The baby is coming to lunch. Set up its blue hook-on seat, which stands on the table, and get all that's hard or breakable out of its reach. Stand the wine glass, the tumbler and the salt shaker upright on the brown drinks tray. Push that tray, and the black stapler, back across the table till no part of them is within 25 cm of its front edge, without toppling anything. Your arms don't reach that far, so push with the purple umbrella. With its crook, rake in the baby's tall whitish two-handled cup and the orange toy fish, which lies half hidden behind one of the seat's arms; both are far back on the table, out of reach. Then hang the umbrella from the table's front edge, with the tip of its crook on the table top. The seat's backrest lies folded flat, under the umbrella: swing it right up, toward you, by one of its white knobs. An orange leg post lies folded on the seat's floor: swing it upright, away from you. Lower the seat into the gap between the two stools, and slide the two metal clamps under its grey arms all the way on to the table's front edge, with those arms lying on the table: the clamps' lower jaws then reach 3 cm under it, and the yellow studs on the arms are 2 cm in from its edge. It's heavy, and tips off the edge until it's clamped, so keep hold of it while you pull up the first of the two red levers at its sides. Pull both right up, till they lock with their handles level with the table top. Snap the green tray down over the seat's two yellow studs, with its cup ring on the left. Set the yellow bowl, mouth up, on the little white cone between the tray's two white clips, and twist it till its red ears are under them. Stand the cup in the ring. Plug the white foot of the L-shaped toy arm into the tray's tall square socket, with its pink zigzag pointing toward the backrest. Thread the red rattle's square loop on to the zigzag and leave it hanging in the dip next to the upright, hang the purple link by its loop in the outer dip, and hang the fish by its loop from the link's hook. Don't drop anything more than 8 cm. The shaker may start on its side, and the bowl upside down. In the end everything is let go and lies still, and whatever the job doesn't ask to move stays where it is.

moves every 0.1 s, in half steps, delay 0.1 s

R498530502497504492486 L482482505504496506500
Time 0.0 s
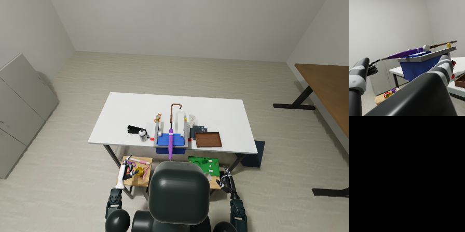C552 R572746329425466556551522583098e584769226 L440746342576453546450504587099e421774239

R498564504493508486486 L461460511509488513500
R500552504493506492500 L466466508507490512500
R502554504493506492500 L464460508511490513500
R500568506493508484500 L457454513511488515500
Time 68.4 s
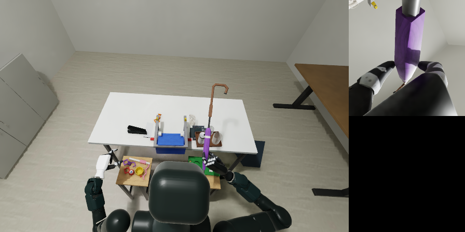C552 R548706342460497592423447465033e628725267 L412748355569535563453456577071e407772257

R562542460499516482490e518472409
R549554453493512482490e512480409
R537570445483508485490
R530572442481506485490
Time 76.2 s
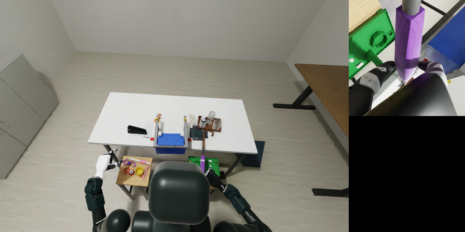C552 R553775340459557571430430516034e615751253 L412748355569535563453456577072e407772257

R511496551
R512496553
R510496553
R509494551
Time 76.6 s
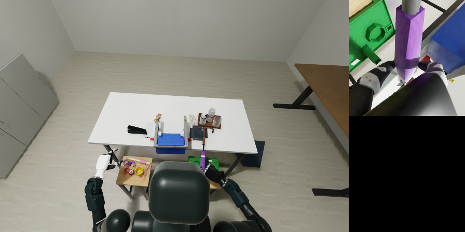C552 R554775348459557571430430515034e614752260 L412748355569535563453456577072e407772257

R509494551e499490546
R511494551e501486548
R516492555
R516492555
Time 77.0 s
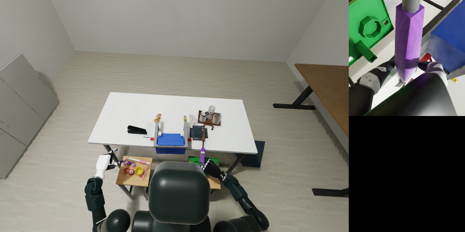C552 R555775356458557571430430515034e613751268 L412748355569535563453456577072e407772257

R514492555
R511490543
R506490530
R506472500
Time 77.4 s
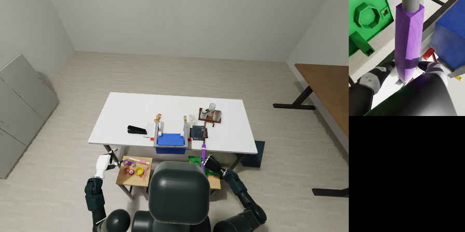C552 R557775363459558571430431516034e612750274 L412748355569535563453456577072e407772257

R506452474504504500490e536468476
R505444462e544460469
R514448465502502494490
R515470481
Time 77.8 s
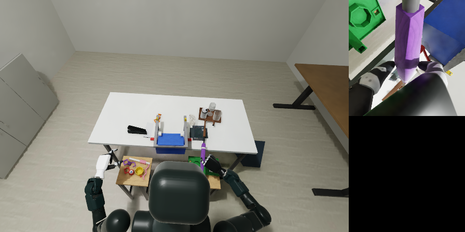C552 R555766359459556572431429515034e616746272 L412748355569535563453456577072e407772257

R514490493
R512502501
R510500503
R508500503
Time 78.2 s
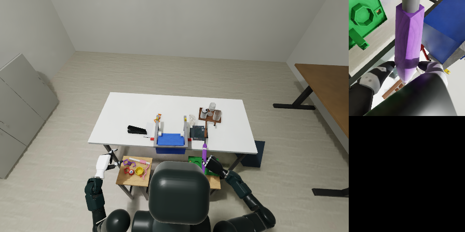C552 R556764357460557572430431515034e618744270 L412748355569535563453456577072e407772257

R506500504
R504500504
R502500502
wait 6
R489472491500498502490
R477444479500494502490
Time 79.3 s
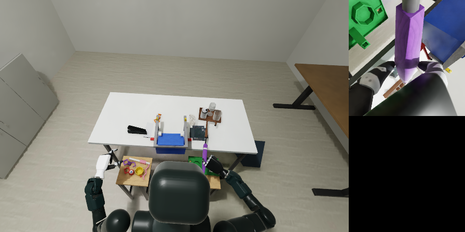C552 R556764357461557572430431516034e619743269 L412748355569535563453456577072e407772257

R466414466502488500490
R463402462502486500490
R470390472502484500490
R475390482502480500490e532418536
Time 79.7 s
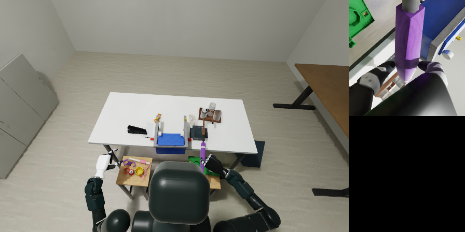C552 R550748351454556570432428513034e622737271 L412748355569535563453456577072e407772257

R490428525504478500490e516430559
R504460564508478499490
R511480577504484500490
R498502568504486502490
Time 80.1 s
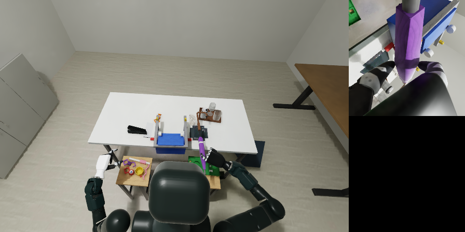C552 R550737356445555563431427503034e624727279 L412748355569535563453456577072e407772257

R492516555504486504490e474488564
R489524547500488504490e478484558
R497514544502492502490
R496494538506494502490
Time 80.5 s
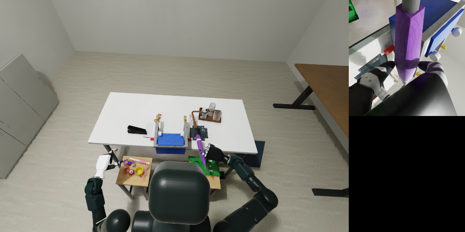C552 R549743365439554558433426498034e620726290 L412748355569535563453456577072e407772257

R490506525502494500490
R487512517500492502490e488480531
R485512511498492502490e488478531
R493498518502494500490
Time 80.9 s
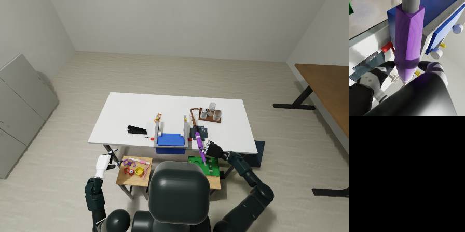C552 R549746370437554556433426495034e617725295 L412748355569535563453456577072e407772257

R493488518504496504490
R491502513502494502490
R491512509500494500490e487490523
R490508507e491484521
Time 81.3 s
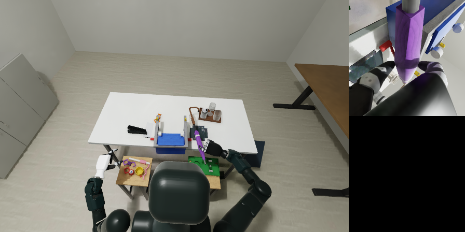C552 R549746373435552555434425493034e615724299 L412748355569535563453456577072e407772257

R494492506
R496484506
R498492502
R498494500
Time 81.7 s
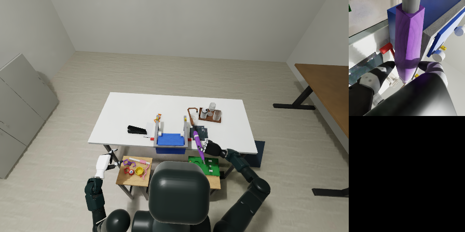C552 R547747374435553554433426492034e614723301 L412748355569535563453456577072e407772257

R500496500
hold
hold
hold
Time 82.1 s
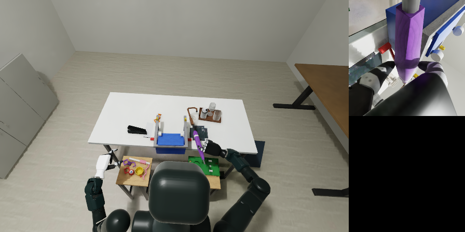C552 R547747373434552554434425491034e614722301 L412748355569535563453456577072e407772257

hold
R494506500497498492490
R490514501497498482490
R486522505497498478490
R482526507497498480490
R489532509495498488490e485486523
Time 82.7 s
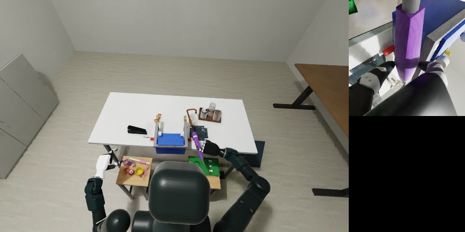C552 R546750374440560553427432493034e613721303 L412748355569535563453456577072e407772257

R490534505494496494490e483492521
R497530508496500502490
R501528510497502508490
R500540502495504508490
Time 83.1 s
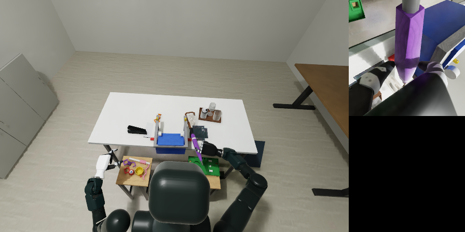C552 R545756375440563549425434494034e611721306 L412748355569535563453456577072e407772257

R494544496492504507490
R491544491492504507490
R489544491492504507490
R491528493494502504490
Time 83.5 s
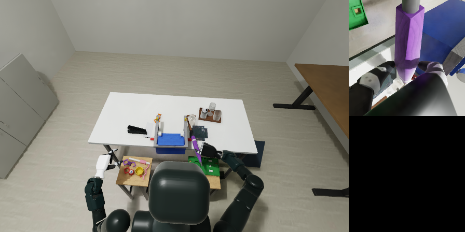C552 R545764375439563549428431499034e608725306 L412748355569535563453456577072e407772257

R496514494e498502502
R511504491
R527498486
R528500470
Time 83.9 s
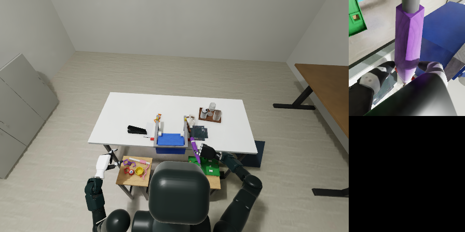C552 R544765374438562548430429500034e608727305 L412748355569535563453456577072e407772257

R525504454500502498490
R527506450500504498490
R535506450498506498490
R541504451498508498490
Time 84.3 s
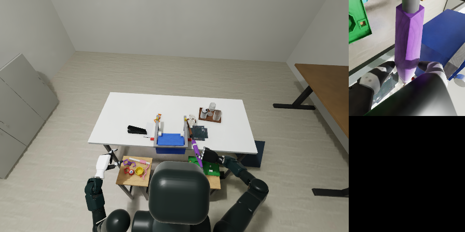C552 R547765366438562548430429500034e614725299 L412748355569535563453456577072e407772257

R543504453500508498490
R541506451500508498490
R539508449498508496490
R534510444496508496490
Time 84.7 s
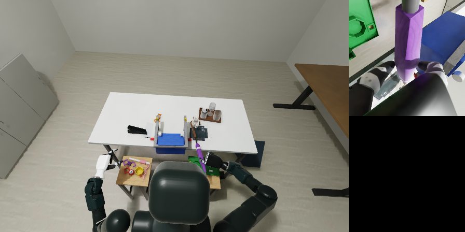C552 R552763358439560552430429501034e621723290 L412748355569535563453456577072e407772257

R534516440496506496490
R532520438494506496490e528496438
R528520438494508494490e526496438
R523526430492508495490
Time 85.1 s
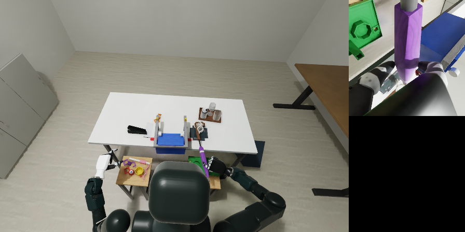C552 R556761349441559556431428502034e626721281 L412748355569535563453456577072e407772257

R521524430492506497490
R518520433494506496490
R514520435494506496490
R512518433494506496490
